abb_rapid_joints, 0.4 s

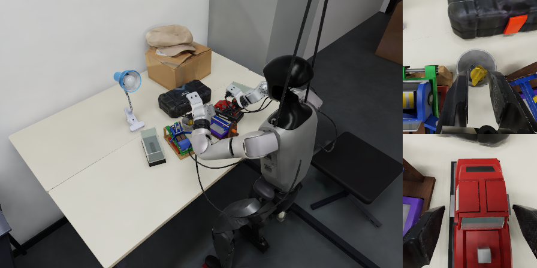R joints -42 -47 28 -6 82 51 -39, 369 -146 42, 68 13 -72, 19 -98 0, 77. L joints -65 34 -39 7 -89 50 49, 410 54 92, 72 -20 -66, -27 -96 -1, 21. Camera -321 718 961, 50 -50 -71, -70 -71 0
T_ROB_R: MoveAbsJ [-41.6,-47.2,27.7,-6.2,82.1,50.7,-38.7], vmax, fine, tool0;
T_ROB_R: g_MoveTo 77.4;
T_ROB_L: MoveAbsJ [-65.0,34.2,-38.5,7.5,-89.3,49.9,48.5], vmax, fine, tool0;
T_ROB_L: g_MoveTo 20.9;

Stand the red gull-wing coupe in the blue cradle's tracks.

T_ROB_R: MoveAbsJ [-43.0,-47.2,27.3,-5.7,82.4,50.9,-38.7], vmax, fine, tool0;
T_ROB_R: g_MoveTo 76.3;
T_ROB_L: MoveAbsJ [-65.4,34.1,-38.2,7.7,-89.9,50.2,48.8], vmax, fine, tool0;
T_ROB_L: g_MoveTo 20.5;
